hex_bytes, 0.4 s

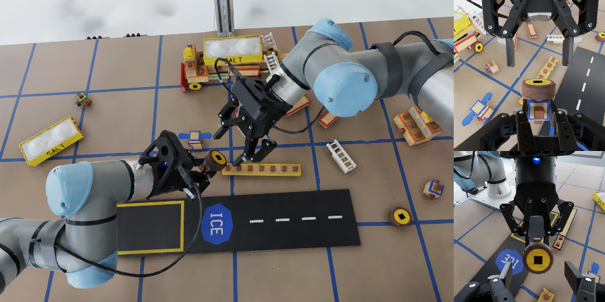R -36 597 258, -64 65 -41, -53 1 85, 76. L -83 634 231, 58 73 36, 52 1 -85, 32. Camera 807, -5 92 40, 100 6 0

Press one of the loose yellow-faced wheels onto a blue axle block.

7FD7FF80380080080023E800800800800800800FFF
